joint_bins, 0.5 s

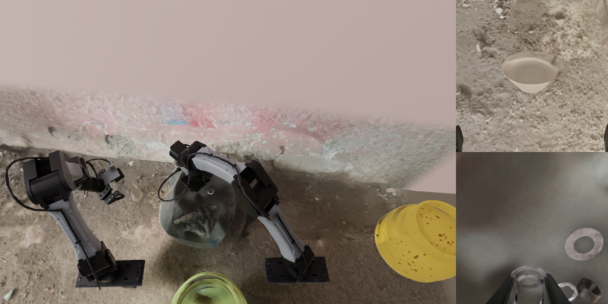R joints 48 135 111 -66 0 5, 302 31 278, 0 0 -100, 69 -73 0, 19. L joints 26 128 62 -19 29 78, 355 394 165, 28 -40 -87, -80 -59 1, 97. Camera -149 -49 1232, 54 -3 -84, -2 -100 3

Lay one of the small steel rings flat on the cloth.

128 128 129 128 128 128 95 128 128 128 128 128 128 255
